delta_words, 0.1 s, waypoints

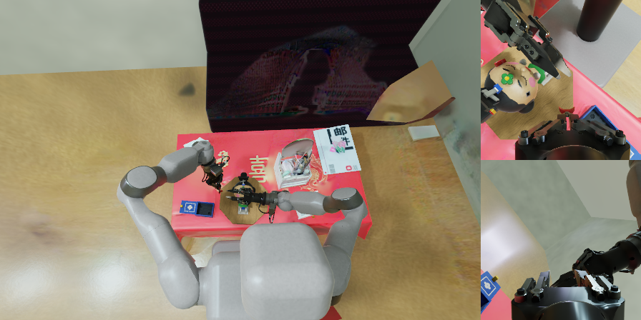R -80 1215 356, -99 -5 13, 11 -82 56, 38. L -132 1255 390, 16 94 -30, -73 -9 -67, 4. Camera 1491, -2 91 41, 100 2 0

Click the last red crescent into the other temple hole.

R left 5 down 5 near 3 tipnear 11 cw 7 tipleft 4 open 1 L left 1 tipaway 0 close 4
